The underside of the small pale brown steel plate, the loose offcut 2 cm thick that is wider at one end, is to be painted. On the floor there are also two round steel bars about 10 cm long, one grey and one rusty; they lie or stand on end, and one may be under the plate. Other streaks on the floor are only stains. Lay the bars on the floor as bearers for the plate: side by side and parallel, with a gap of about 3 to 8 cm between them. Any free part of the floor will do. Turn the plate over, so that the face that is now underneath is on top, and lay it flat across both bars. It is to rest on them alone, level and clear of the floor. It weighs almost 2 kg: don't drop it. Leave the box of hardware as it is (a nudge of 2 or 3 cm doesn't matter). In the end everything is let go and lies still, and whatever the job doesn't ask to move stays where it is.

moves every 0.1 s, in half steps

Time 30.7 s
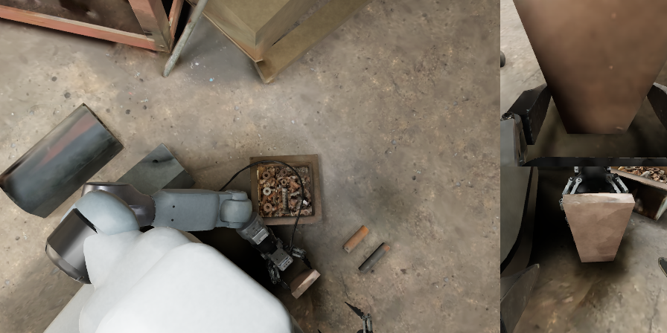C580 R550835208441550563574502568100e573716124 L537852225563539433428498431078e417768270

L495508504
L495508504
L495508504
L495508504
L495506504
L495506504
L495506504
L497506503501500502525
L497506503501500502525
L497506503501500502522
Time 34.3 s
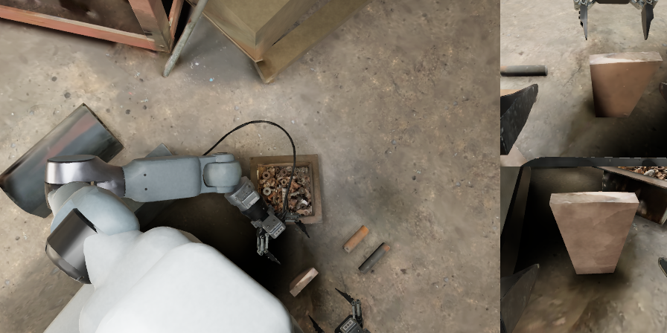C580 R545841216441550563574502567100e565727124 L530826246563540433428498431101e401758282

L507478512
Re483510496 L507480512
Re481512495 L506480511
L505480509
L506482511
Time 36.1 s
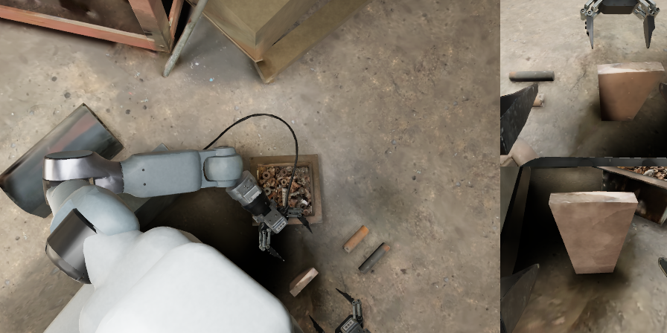C580 R545841216441551563574502568100e563729124 L531821248563540433428498431101e401757284

R468540531
R474530529
R483524527
R485528525
R476526527
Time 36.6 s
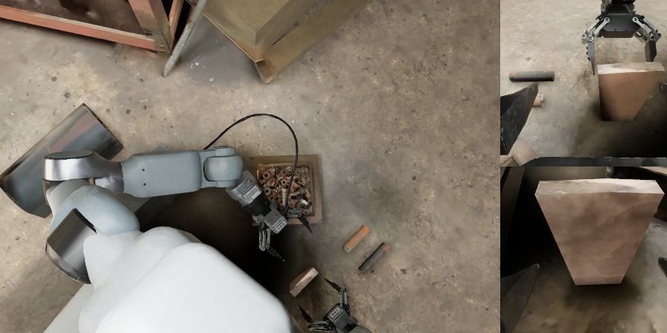C580 R538849223441550563573502568100e558737128 L531821248563540433428498431101e401757284

R490514513e479520506
R495510512e481516505
R494512515
R490512513
R493510514
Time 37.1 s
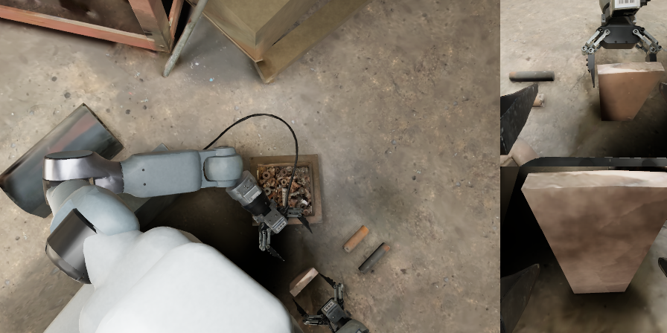C580 R535852226441550563574502568100e554741130 L531821248563540433428498431101e401757284

R493510511
R495508512
R496506508
R496504508
R496506508
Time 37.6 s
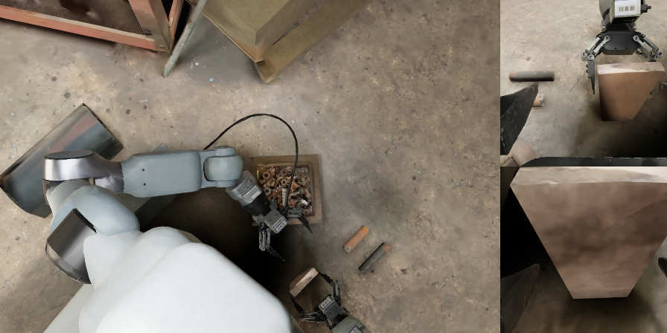C580 R534854228441550563574502568100e553743131 L531821248563540433428498431101e401757284

R498504507502500499460
R501502504502500499460
R501500502500500500460
R497500500500500500460
R497500500500500500460
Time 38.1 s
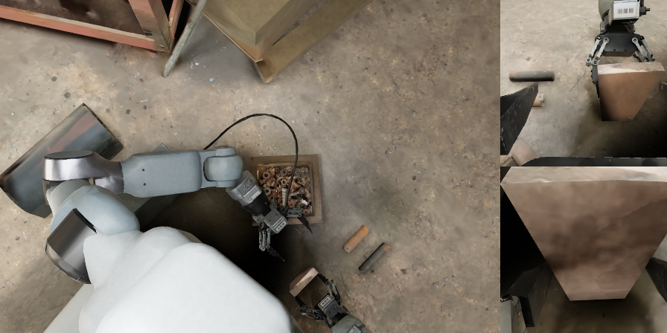C580 R534854228441550563574501567078e553743131 L531821248563540433428498431101e401757284

R497500500500500500460
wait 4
R497478500500498497490
R497456500503496495490
R498440501513488487490
R502430524522484479490
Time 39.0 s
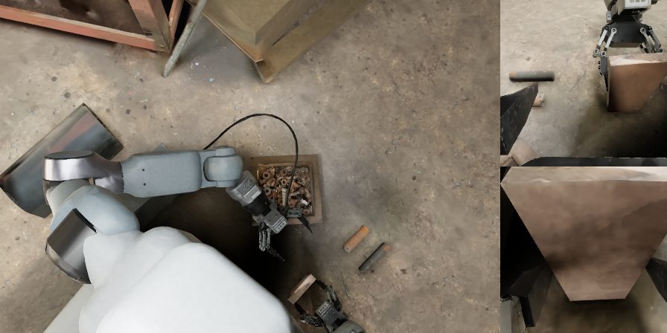C580 R534851224442555559570496572078e555738127 L531821248563540433428498431101e401757284

R506426536527482476490
R505430532527478476490
R507436531527476476490
R512440534527478476490
R516444539527480476490
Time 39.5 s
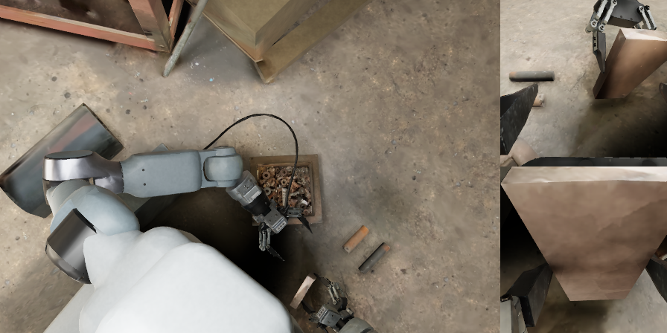C580 R537841226444560557550470581078e558731123 L531821248563540433428498431101e401757284

R516448536527478476490e528476500
R516456536527476476490e535478505
R516462536525474477490
R516466539525476477490
R519466542526476478490
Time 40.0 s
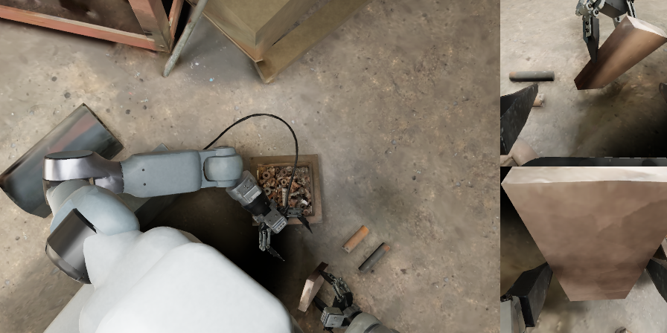C580 R543839228446566553520449583078e563728124 L531821248563540433428498431101e401757284

R523468543526476478490e544484519
R522468546526476478490e552478522
R524472539523474478490
R520474538522474479490
R520472540523474481490e536488522
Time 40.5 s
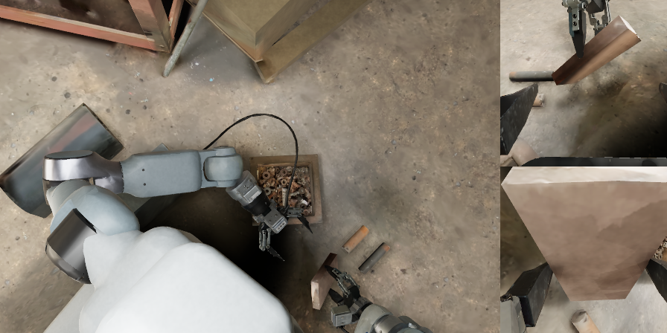C580 R550838233449570551487436575078e570726127 L531821248563540433428498431101e401757284

R523472543523474481490e544482526
R526472541523474481490
R526476538522474479490
R525476537520474481490e536484525
R524474539522474482490e543478527
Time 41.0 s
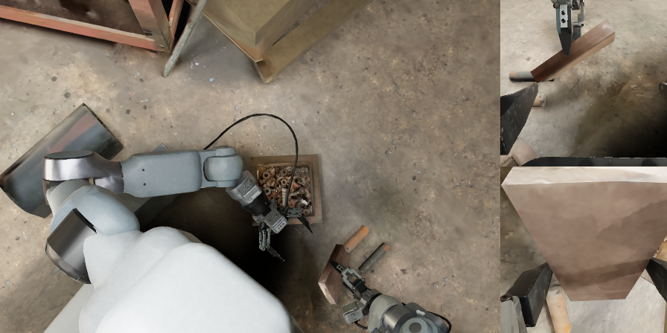C580 R558837238452573548456432559078e578723133 L531821248563540433428498431101e401757284

R529476538520472481490
R528478537520472481490
R525476537522472482490
R524474539520472484490e532484526
R526476538519472482490e534480529
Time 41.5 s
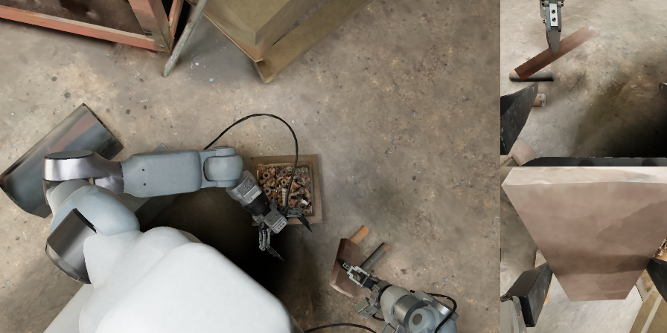C580 R565837242454577545430438535078e584721138 L531821248563540433428498431101e401757284

R529476538520470481490
R526478535519470482490
R524476535519470482490
R523478538519470482490
R519478539520470484490
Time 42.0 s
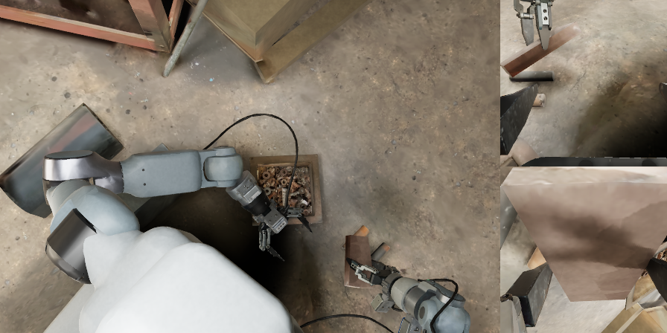C580 R572837245458581541413451506078e588720143 L531821248563540433428498431101e401757284

R519482536519470485490e517494524
R521486535517468483490e519496526
R521492532517468483490
R521498532517468483490
R515504531516468485490
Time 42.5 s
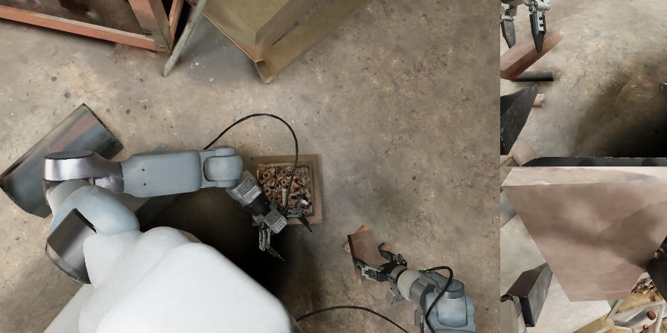C580 R577840248460583538409468475078e591721148 L531821248563540433428498431101e401757284

R515508531516468485490
R516512529516468485490
R514516527514468483490
R511524522514468483490
R505522522514470486490
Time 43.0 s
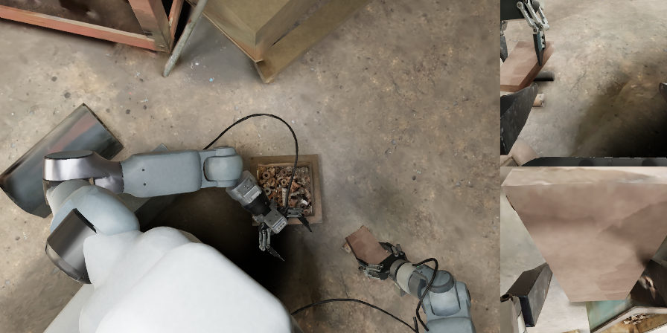C580 R580848250463586535417486446078e592725154 L531821248563540433428498431101e401757284

R502510522509480492490e517494530
R504506520507488496490e521486529
R508504522509490495490
R510506518506492495490
R501502517506492498490
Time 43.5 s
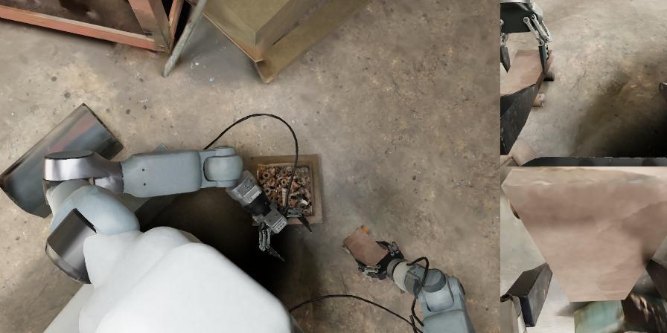C580 R580854250464587533423491437078e594725160 L531821248563540433428498431101e401757284

R501498523507492499490e516488526
R503498523509494498490e520482528
R508498519506494495490
R505498516505494496490
R501492520506496501490
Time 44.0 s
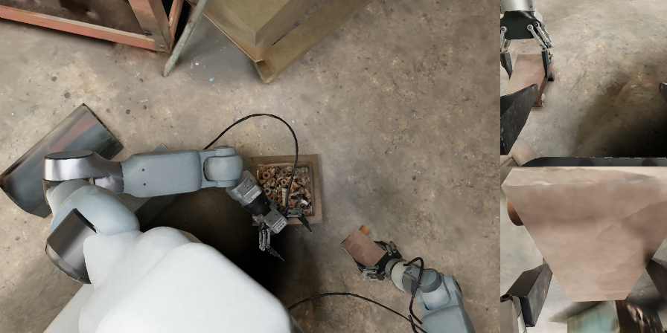C580 R580858249464588532426494433078e596724163 L531821248563540433428498431101e401757284

R502486524507498502490e507492512
R503484523e508490509
R505484522
R502484522
R502484522
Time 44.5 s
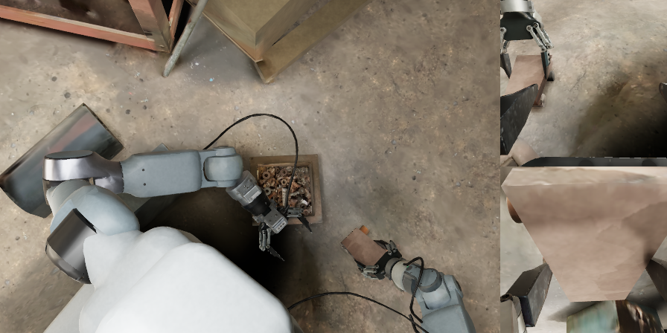C580 R580857250463587533426495432078e597724165 L531821248563540433428498431101e401757284

R502484519
R502490512
R501496504
hold
hold
R502504499500502497490
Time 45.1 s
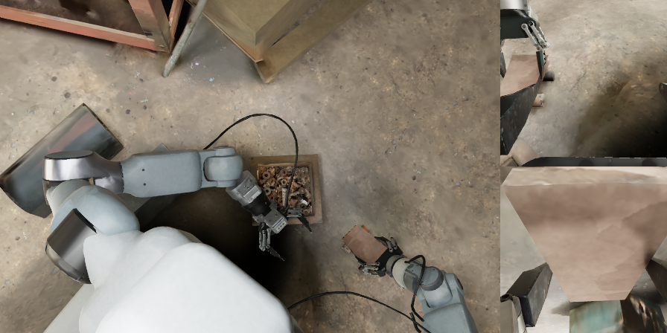C580 R580856252464586535426496433078e597723165 L531821248563540433428498431101e401757284

R502508499502502496490
R500512497503500495490
R498514494503500495490e509488511
R496512495e512486518
R499510496
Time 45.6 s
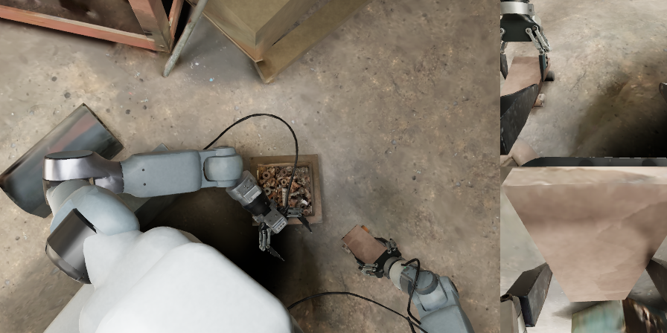C580 R580858252467587537426500433078e598722166 L531821248563540433428498431101e401757284

R500508500
R501508502
R500508503e508494519
R500510500e511492522
R502510499
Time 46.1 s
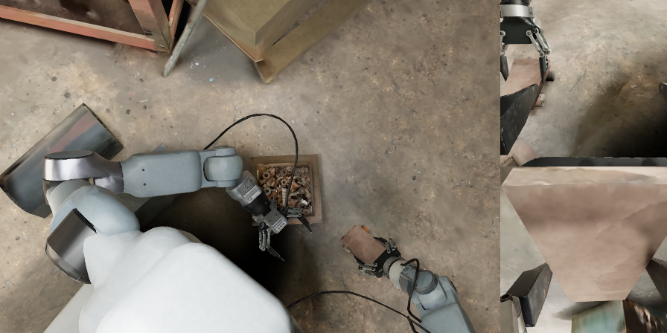C580 R580859252467587537426500433078e599721169 L531821248563540433428498431101e401757284

R500500500
hold
hold
hold
R502504499
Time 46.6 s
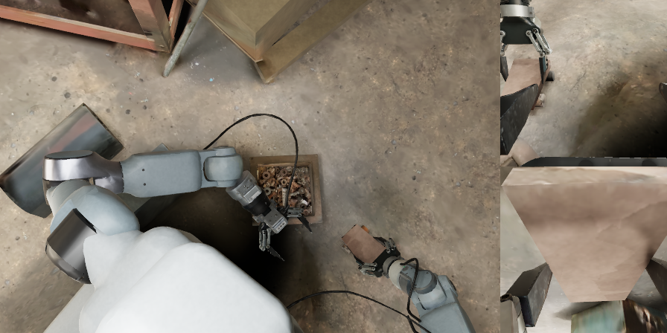C580 R580859252467587537426500433078e599721169 L531821248563540433428498431101e401757284

hold
hold
hold
R502500499501500502524
R502500499501500502524
R502504496498500501521
